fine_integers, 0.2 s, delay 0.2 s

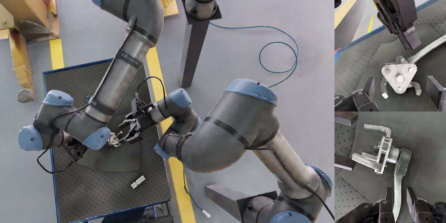R 569 23 44, -41 -9 -91, 78 48 -40, 22. L 475 49 56, 88 20 -42, -2 -88 -47, 71. Camera 314 215 995, -5 -23 -97, -98 21 0
56948,2254,4364,-14038,-24184,4152,2241,47479,4886,5567,-23233,3759,-13943,7060

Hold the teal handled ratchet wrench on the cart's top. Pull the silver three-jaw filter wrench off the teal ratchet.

56587,2320,3862,-14007,-24203,4154,2268,48394,5061,5195,-23252,3736,-13933,7038
